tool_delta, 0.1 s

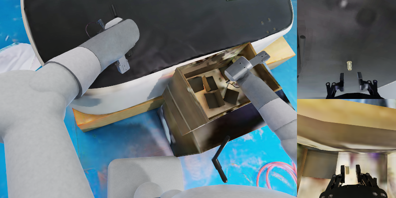R 594 751 416, 58 77 26, 55 -14 -82, 23. L -108 644 498, -39 76 53, -73 9 -68, 28. Camera 1486, 16 92 35, 99 -17 0

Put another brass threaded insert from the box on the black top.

R500500500500500500501 L496499494500500500499
